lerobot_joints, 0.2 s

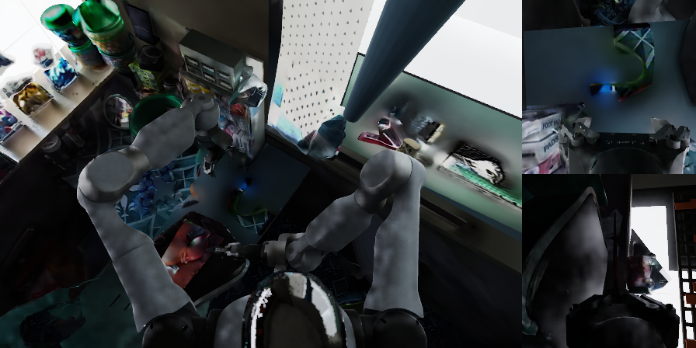R joints -150 -83 64 122 0 -25 44, 240 209 192, 9 98 -19, 1 19 98, 3. L joints 141 58 -80 -72 -31 -10 69, 540 180 144, -11 -13 -99, -77 63 0, 92. Camera -3 34 1269, 42 1 -91, 0 -100 -1
{"right_j1.pos": -150.1, "right_j2.pos": -82.7, "right_j3.pos": 63.8, "right_j4.pos": 121.5, "right_j5.pos": 0.4, "right_j6.pos": -24.9, "right_j7.pos": 44.1, "right_grip.pos": 3, "left_j1.pos": 140.5, "left_j2.pos": 58.0, "left_j3.pos": -80.0, "left_j4.pos": -71.6, "left_j5.pos": -31.0, "left_j6.pos": -9.9, "left_j7.pos": 69.4, "left_grip.pos": 90}

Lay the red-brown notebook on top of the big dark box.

{"right_j1.pos": -151.0, "right_j2.pos": -82.9, "right_j3.pos": 63.5, "right_j4.pos": 120.9, "right_j5.pos": 0.2, "right_j6.pos": -25.0, "right_j7.pos": 44.4, "right_grip.pos": 0, "left_j1.pos": 140.5, "left_j2.pos": 58.0, "left_j3.pos": -80.0, "left_j4.pos": -71.6, "left_j5.pos": -31.0, "left_j6.pos": -9.9, "left_j7.pos": 69.4, "left_grip.pos": 90}
